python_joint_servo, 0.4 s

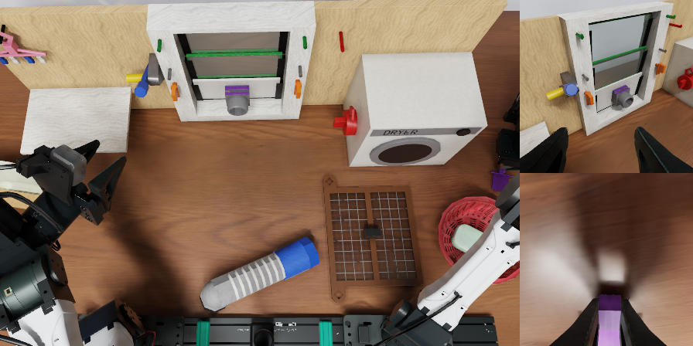R joints -37 136 107 -64 1 -25, 347 -525 16, -6 1 -100, -23 -97 0, 13. L joints 32 41 38 -21 60 21, 256 237 302, 84 -50 -20, -51 -86 -1, 47. Camera 13 8 914, 33 0 -94, 0 -100 0
right.servo_j([-0.654, 2.377, 1.871, -1.109, 0.018, -0.435])
right.gripper.move(0.013)
left.servo_j([0.564, 0.716, 0.671, -0.374, 1.049, 0.372])
left.gripper.move(0.047)

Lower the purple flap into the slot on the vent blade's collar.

right.servo_j([-0.654, 2.320, 1.922, -1.201, 0.012, -0.444])
right.gripper.move(0.000)
left.gripper.move(0.048)
